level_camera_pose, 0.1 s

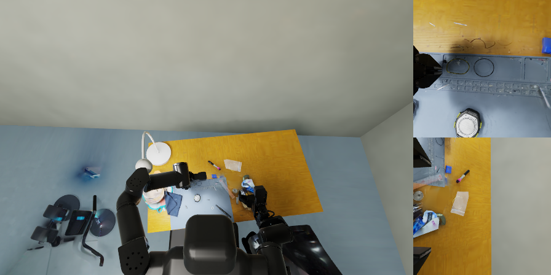R 257 1154 272, -9 62 78, 99 1 11, 107. L -104 1363 341, 2 100 0, 16 0 -99, 0. Camera 1391, 2 89 45, 100 -2 0
R564788318491562578599501511107 L474841335502600500516500401000

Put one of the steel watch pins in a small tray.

L472843336500600500512500401000
